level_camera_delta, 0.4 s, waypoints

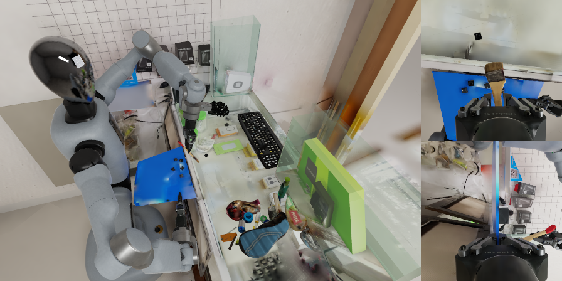R -145 988 638, -13 0 99, 0 -100 0, 4. L -107 855 801, -12 97 -21, 43 -15 -89, 23. Camera 983, 0 70 71, 100 0 0

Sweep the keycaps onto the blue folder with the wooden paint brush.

R500500500500500500496 L559519570511504481477
